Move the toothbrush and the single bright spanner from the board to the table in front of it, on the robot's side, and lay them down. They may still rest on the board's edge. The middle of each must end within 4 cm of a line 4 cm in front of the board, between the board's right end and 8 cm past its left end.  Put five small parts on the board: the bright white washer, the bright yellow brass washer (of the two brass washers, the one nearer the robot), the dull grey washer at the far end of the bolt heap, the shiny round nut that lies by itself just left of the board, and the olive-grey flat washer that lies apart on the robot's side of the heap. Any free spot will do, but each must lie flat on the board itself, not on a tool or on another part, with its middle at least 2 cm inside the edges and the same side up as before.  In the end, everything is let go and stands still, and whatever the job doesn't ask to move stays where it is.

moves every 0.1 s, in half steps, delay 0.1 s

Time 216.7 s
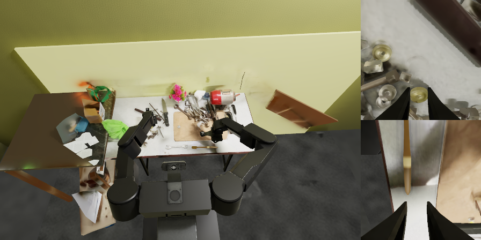C555 R553797414500600500498500600025e602714369 L440813456497599513598500522018e420738381

L494504499500498500493
L501504497500500500495
L501504497498500501495
L500494500498500501506
L497484502
L494464509
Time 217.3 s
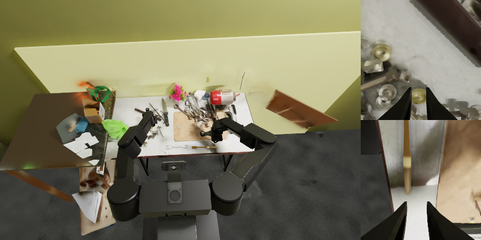C555 R553797414500600500498500600025e602714369 L440813455497599511597500523018e420737381

L500442519
L508426526507506500500
L519408536510510501500
L554420524510524501500
L584440512511534502500
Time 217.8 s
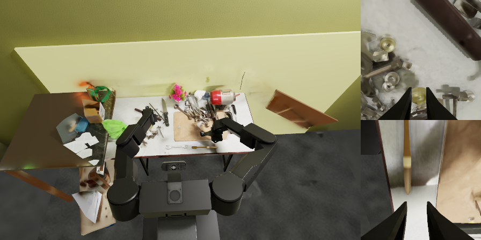C555 R553797414500600500498500600025e602714369 L442805455497600509598501520018e419735382

L622462492512548500500
L644470482511554498500
L666478472508558497500
L676484466506560498500
L657486469506554498500
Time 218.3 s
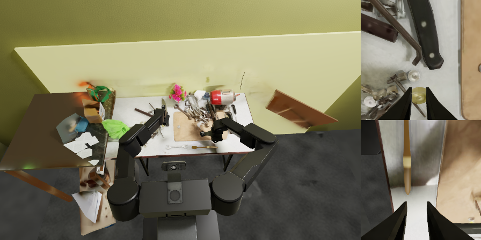C555 R553797414500600500498500600025e602714369 L472802450503599514598500478018e425735383

L628486476507544500500
L579496486507528500500
L554504491504520499500
L524514496503510501500
L507522500
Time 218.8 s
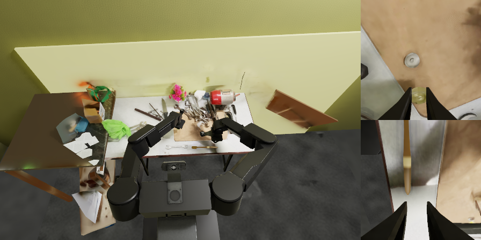C555 R553797414500600500498500600025e602714369 L492804445508599514590499456018e435736384

L503522501
L504520499
L508510502
L509502503
L509498506
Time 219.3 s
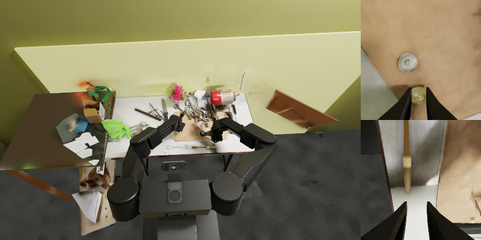C555 R553797414500600500498500600025e602714369 L491810444508599514590499456018e436739383

L506498506
L508498504
L508498504
L509494506
L509492506
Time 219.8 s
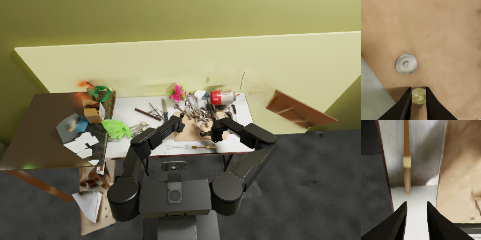C555 R553797414500600500498500600025e602714369 L491812444508599514590499456017e437740383

L508492504
L506492506
L506492506
L506492506
L505492504
L505492504
L505492504
L505492504
L504494502
